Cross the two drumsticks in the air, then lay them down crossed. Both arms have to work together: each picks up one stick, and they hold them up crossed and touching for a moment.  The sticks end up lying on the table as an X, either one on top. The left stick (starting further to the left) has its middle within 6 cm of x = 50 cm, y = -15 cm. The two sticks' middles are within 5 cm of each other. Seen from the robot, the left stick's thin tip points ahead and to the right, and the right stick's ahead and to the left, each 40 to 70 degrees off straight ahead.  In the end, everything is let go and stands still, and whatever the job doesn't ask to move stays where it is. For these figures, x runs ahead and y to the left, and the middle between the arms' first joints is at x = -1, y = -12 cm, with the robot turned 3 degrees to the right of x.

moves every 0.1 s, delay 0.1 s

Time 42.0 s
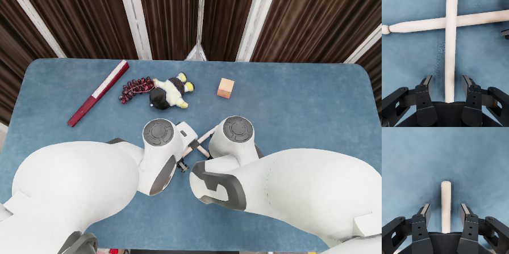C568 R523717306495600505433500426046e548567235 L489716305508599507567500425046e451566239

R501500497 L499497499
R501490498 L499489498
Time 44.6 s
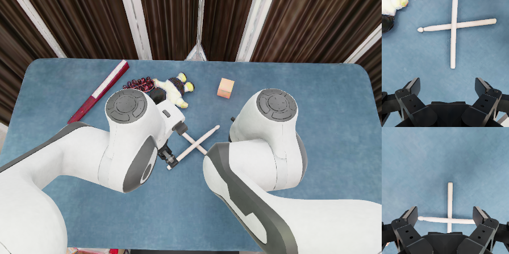C568 R532679302495600505433500426085e554552202 L480678302508599507566500425085e438552206

hold
hold
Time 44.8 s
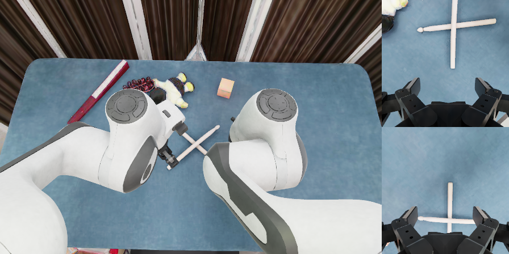C568 R532679302495600505433500426085e554552202 L480678302508599507566500425085e438552206

hold
hold
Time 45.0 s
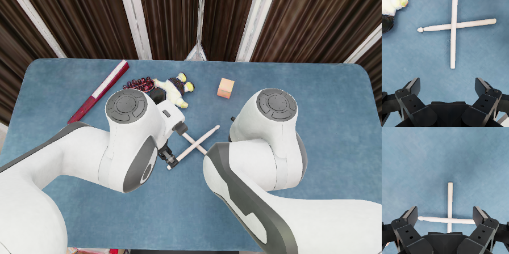C568 R532679302495600505433500426085e554552202 L480678302508599507567500425085e438552206

hold
hold
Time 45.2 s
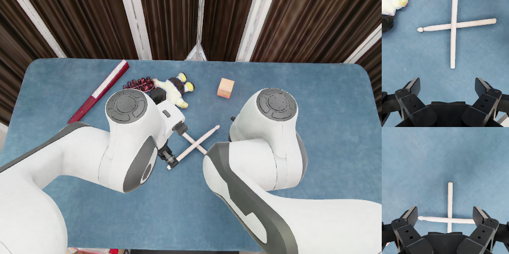C568 R532679302495600505433500426085e554552202 L480678302508599507567500425085e438552206

hold
hold
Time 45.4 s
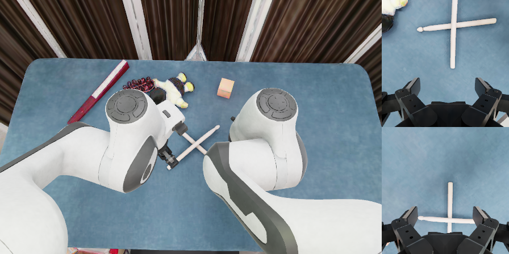C568 R532679302495600505433500426085e553552202 L480678302508599507567500425085e438552206

hold
hold
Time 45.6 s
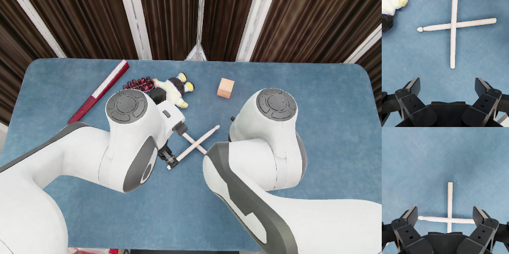C568 R532679302495600505433500426085e553552202 L480678302508599507567500425085e438552206

hold
hold
